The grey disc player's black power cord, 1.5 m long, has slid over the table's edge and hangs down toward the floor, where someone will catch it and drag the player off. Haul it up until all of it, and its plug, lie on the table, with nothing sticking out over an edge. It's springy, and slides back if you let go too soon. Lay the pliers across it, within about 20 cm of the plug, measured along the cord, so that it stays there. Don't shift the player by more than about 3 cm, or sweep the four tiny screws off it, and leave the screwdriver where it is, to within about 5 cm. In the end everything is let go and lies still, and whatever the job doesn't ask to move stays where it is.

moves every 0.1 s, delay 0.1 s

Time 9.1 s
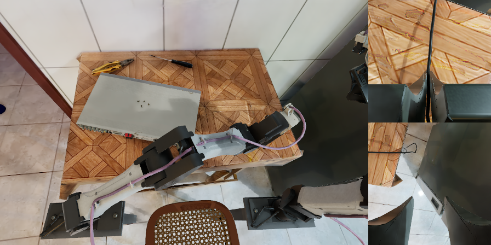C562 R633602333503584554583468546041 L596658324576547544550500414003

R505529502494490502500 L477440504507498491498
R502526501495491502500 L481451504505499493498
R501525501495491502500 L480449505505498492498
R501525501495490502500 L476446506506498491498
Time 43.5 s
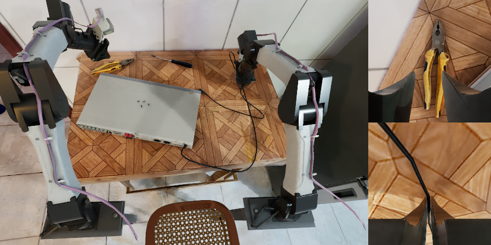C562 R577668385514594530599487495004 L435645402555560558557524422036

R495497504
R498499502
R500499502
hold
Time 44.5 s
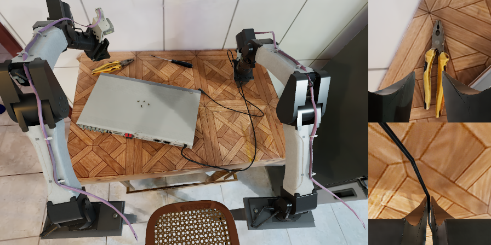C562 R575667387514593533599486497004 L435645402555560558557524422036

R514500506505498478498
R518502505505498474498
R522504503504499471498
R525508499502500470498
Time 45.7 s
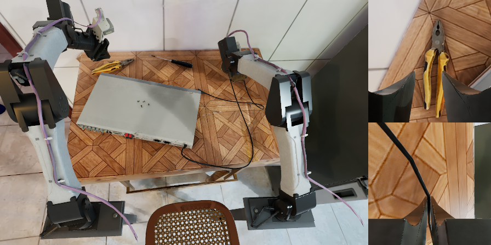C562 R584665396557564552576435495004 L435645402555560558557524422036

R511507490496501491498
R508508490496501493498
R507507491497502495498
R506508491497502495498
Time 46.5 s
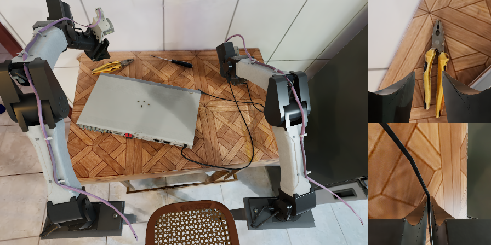C562 R587667394564559549570428497004 L435645402555560558557524422036

hold
hold
R512500500499502499498
R524500499497505498498
R522500500497504498498
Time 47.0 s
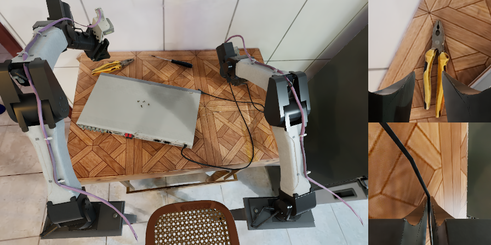C562 R588667392564560548569427498004 L435645402555560558557524422036

R523498503499504498498
R521494506501504499498
R520494506500504499498
R521494506500504499498
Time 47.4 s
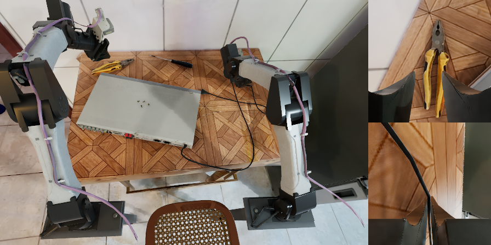C562 R594668391568560542567425498004 L435645402555560558557524422036

R520494508501504499498
R518494508501503499498
R515494508501503499498
R511494507
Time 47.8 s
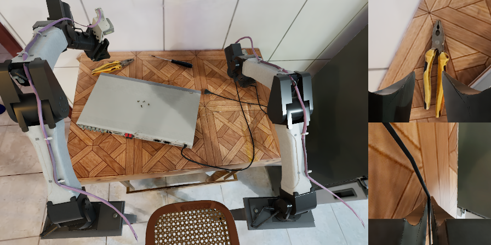C562 R598669391570559539565424498004 L435645402555560558557524422036

R511494507
R512494507
R514494507502502500498
R513494506
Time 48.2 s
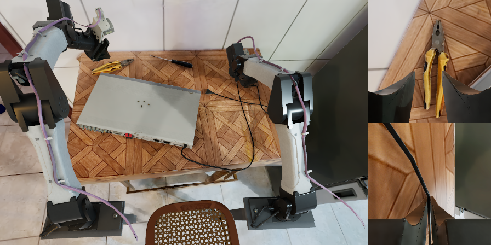C562 R601668391571559538564424497004 L435645402555560558557524422036

R510495505
R507494506
R506495506
R506495506
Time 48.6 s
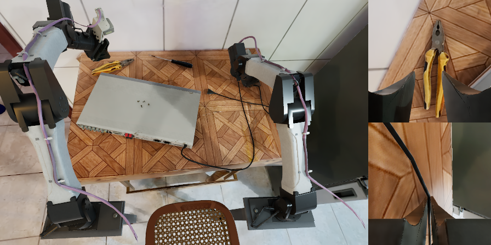C562 R602668391572559538564423497004 L435645402555560558557524422036

R505495506
R505495506
R505495506
R503495505
R500496504
R499497502
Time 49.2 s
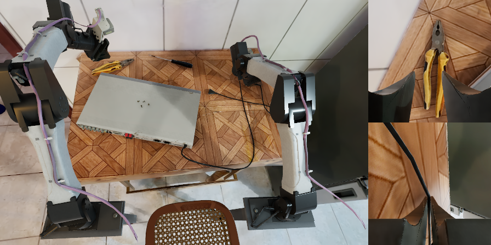C562 R604668392572558538564423496004 L435645402555560558557524422036

R499498502
hold
hold
hold
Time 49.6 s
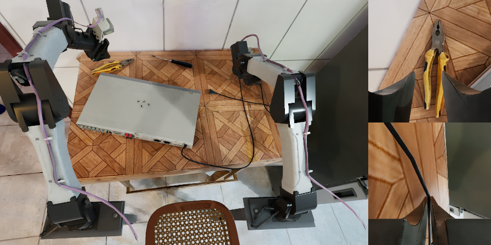C562 R604667393572558538564424495004 L435645402555560558557524422036

hold
R491483502501495494498
R483466504503490489498
R479452501503486483498
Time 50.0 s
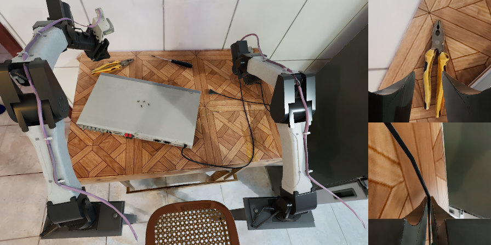C562 R603666395572556541563423494004 L435645402555560558557524422036

R473440497502483480498
R473429497502482478498
R477427495501483477498
R481431493499484476498
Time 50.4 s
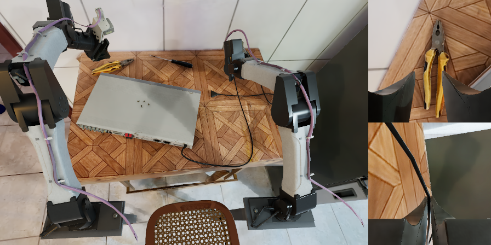C562 R594652399571539559551414495003 L435645402555560558557524422036

R481436492497484475498
R479439492495484474498
R477440492495483473498
R476440493496483473498
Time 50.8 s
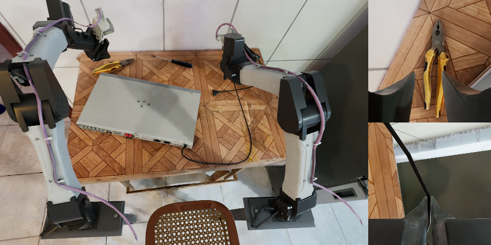C562 R587634401566519573533406494003 L435645402555560558557524422036

R475441495496482473498
R473441498496481474498
R471441500497480474498
R469440501499479475498
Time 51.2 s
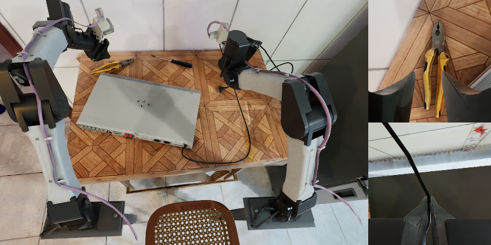C562 R580615401556500583510401494003 L435645402555560558557524422036

R467439501500478475498
R474456500499483482498
R481472498499488488498
R488484496500492493498
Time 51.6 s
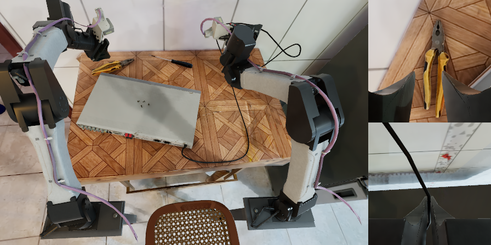C562 R575603403543492590492400495004 L435645402555560558557524422036

R491488495500494496498
R492490495500494498498
R492491495500495499498
R493491495501496499498
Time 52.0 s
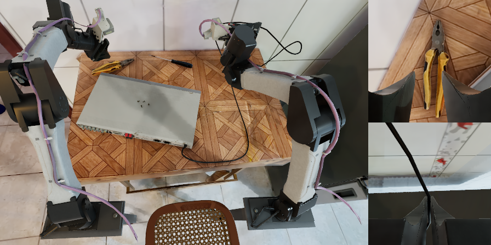C562 R574602403541491591490401495004 L435645402555560558557524422036

R495492496501497500498
R498496498
hold
hold
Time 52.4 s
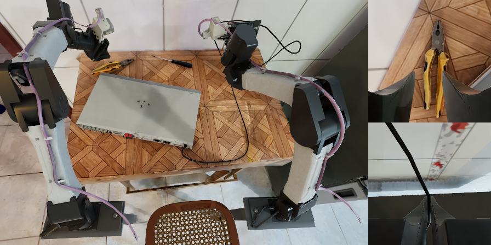C562 R572599402538490592489401494004 L435645402555560558557524421036

R501502500
R501502500
R501502500
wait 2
R494509506497495506498
R487516512493490511498
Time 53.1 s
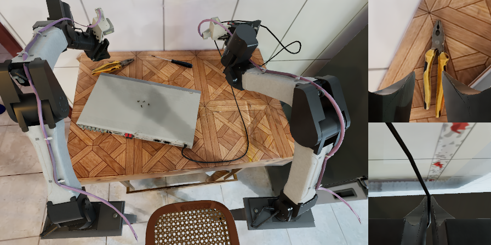C562 R572600402537492592489401496004 L435645402555560558557524422036

R481517516493486517498
R478510519497485523498
R476500521500485526498
R476498523500485527498
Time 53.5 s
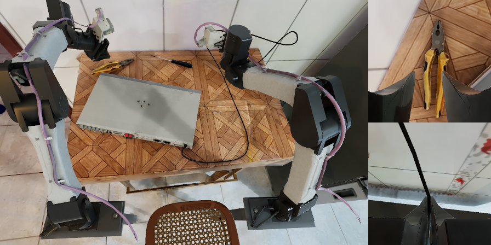C562 R567612405526511596499401512004 L435645402555560558557524421036

R475504524498484526498
R475508525496484526498
R477514526494484525498
R476520527493484524498
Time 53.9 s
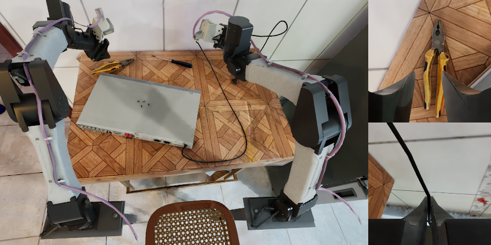C562 R559614410507521597519404520004 L435645402555560558557524421036

R477528526491484523498
R478534523490483522498
R481534520489483522498
R484531518489483522498
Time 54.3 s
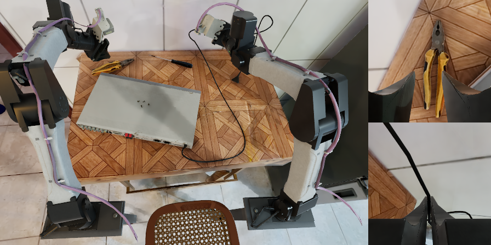C562 R553620415486530595534412533004 L435645402555560558557524421036

R487529515489484522498
R489529513489486522498
R493530510489497519498
R497530507489508517498
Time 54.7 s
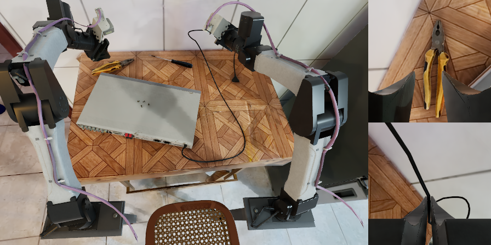C562 R551627417467535587547426548004 L435645402555560558557524421036

R504530505489516515498
R510528505490522514498
R514528502490524512498
R517528500490526512498
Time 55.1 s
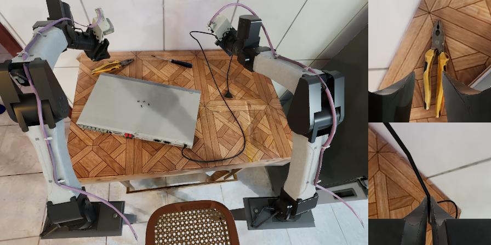C562 R553633416473541587561437548004 L435645402555560558557524421036

R522527498490526511498
R525528497491527511498
R527528495491527511498
R528529494491527511498
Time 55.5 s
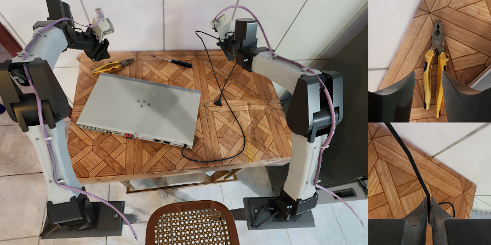C562 R558639412489549586577449539004 L435645402555560558557524421036

R530530493490528511498
R531529492491528511498
R532527494492528511498
R534526496493528511498
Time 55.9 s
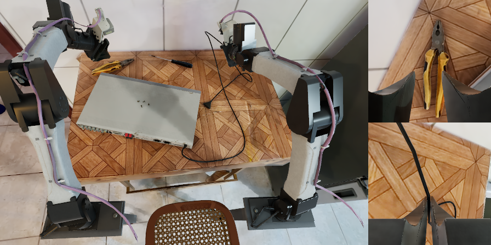C562 R564646406504560580589461525004 L435645402555560558557524421036

R534526497493529511498
R533525497493528510498
R531525497493528510498
R531525497494528510498
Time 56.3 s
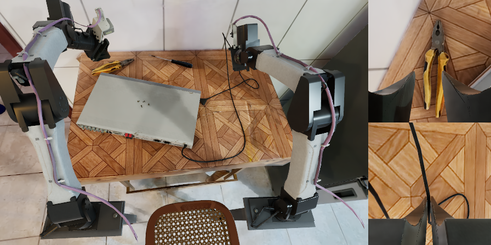C562 R573652401516570570596472506004 L435645402555560558557524421036

R531526497494528510498
R532527496493528509498
R528525499495525508498
R523523501497521506498
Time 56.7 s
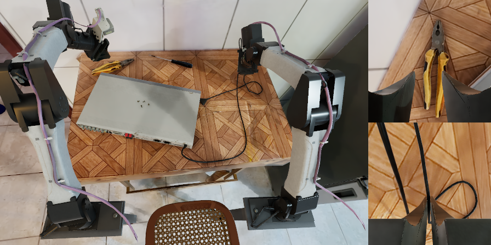C562 R582658396525580555597482482004 L435645402555560558557524421036

R520521501497518505498
R520520500496517504498
R520520501496516503498
R518520502497514503498
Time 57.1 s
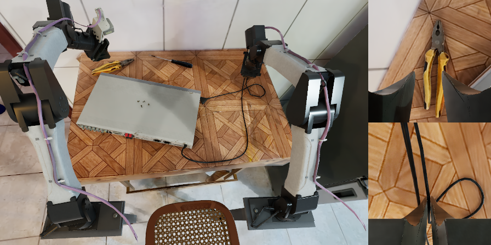C562 R585661394528583548594485470004 L435645402555560558557524421036

R516519503498512502498
R512517504498509501498
R512516504498508501498
R512517503498508501498
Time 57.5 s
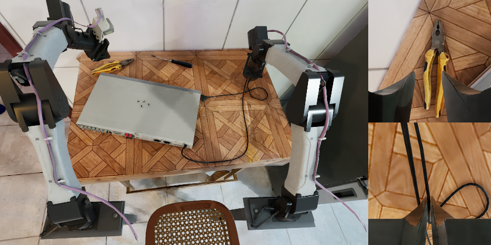C562 R588662393529585543592487462004 L435645402555560558557524421036

R514518502497509502498
R514518502497509502498
R512517503498507501498
R509515504499505500498
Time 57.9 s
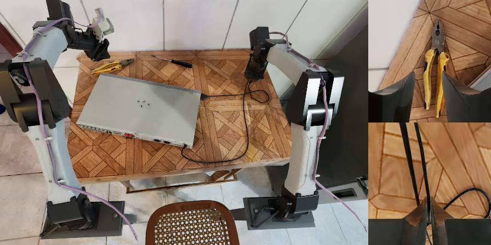C562 R590664392530587539590488457004 L435645402555560558557524421036

R506514505499503500498
R506514505499503500498
R506514505
R506514505498503499498
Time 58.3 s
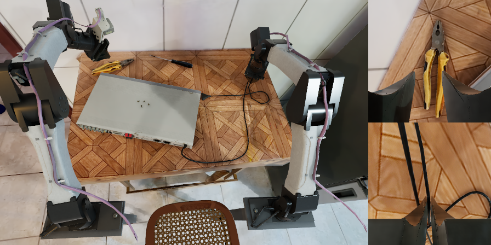C562 R590664392530587539589489456004 L435645402555560558557524421036

R506512503
R505507501
R504501501
R502498501
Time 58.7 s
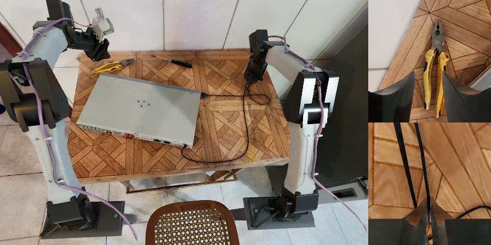C562 R591668393531588536588488454004 L435645402555560558557524421036

R502498501
R501499501
hold
hold
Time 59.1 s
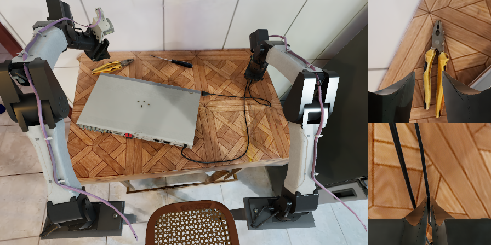C562 R592667393531587537588488454004 L435645402555560558557524421036

hold
hold
hold
hold
